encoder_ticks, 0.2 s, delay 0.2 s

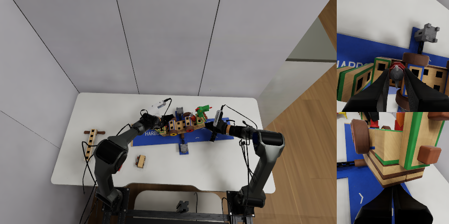R joints -5 121 -52 -83 -60 10, 389 -146 88, 37 84 -41, 93 -30 23, 0. L joints -27 111 -68 -4 27 -47, 390 81 111, 39 -26 -88, 29 -88 38, 23. Camera -82 42 1089, 48 1 -88, 2 -100 0
1994,3424,1459,1109,1364,2164,0,1738,3307,1271,2002,2350,1508,23

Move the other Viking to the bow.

1994,3424,1459,1109,1364,2164,0,1723,3243,1180,1983,2465,1603,8
